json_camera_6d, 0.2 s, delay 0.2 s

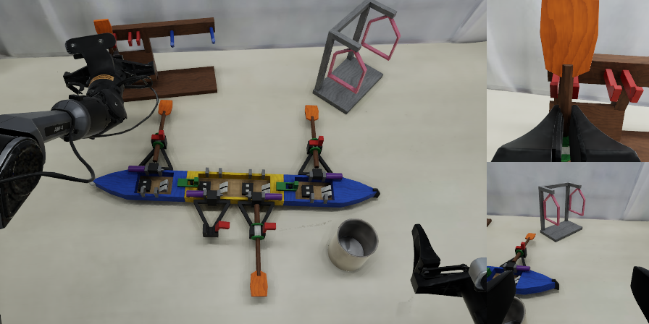R 294 96 542, -3 -71 70, 100 -8 -3, 100. L -263 -210 802, -16 -61 78, 99 -14 9, 7. Camera 713, 2 -52 -85
{"right": {"position": [0.294, 0.096, 0.542], "rotation": [-0.075, -0.700, -0.711, 0.997, -0.077, -0.030], "gripper": 0.100}, "left": {"position": [-0.263, -0.210, 0.802], "rotation": [-0.054, -0.780, -0.623, 0.985, -0.144, 0.095], "gripper": 0.007}}

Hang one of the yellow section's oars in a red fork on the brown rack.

{"right": {"position": [0.294, 0.096, 0.542], "rotation": [-0.076, -0.699, -0.711, 0.997, -0.077, -0.031], "gripper": 0.100}, "left": {"position": [-0.265, -0.207, 0.809], "rotation": [-0.048, -0.790, -0.611, 0.985, -0.140, 0.104], "gripper": 0.000}}
